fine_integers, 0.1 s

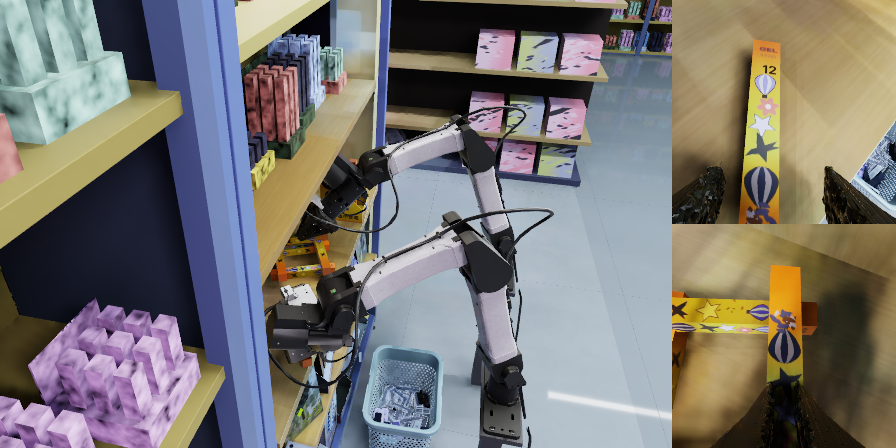R 501 -13 51, 65 32 -69, 43 -90 0, 12. L 409 311 29, 49 -55 -68, -73 -69 3, 55. Camera 147 1055 783, 21 -82 -53, -97 -24 0
50106,-1308,5118,-26660,-6079,-11419,1235,40908,31132,2900,23963,-10194,10305,5501

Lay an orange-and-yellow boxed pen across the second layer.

50039,-1408,4852,-26767,-5867,-11481,5164,42600,30312,1531,24150,-10110,10891,5601
